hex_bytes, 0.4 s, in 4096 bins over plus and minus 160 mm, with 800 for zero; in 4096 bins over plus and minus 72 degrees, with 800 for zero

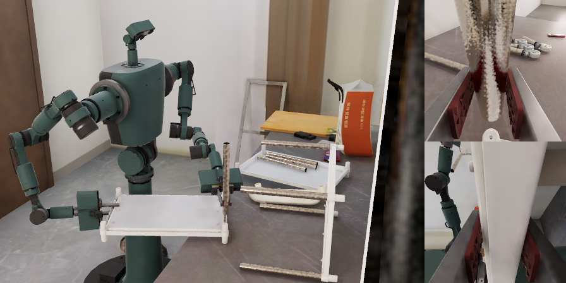R -372 887 1674, 98 1 18, -1 100 0, 21. L 46 764 1490, 16 33 -93, -99 -1 -17, 21. Camera 929, 0 34 94, 100 0 0

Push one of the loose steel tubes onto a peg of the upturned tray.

800800800800800800FFF76F7EE82E8097EC802FFF
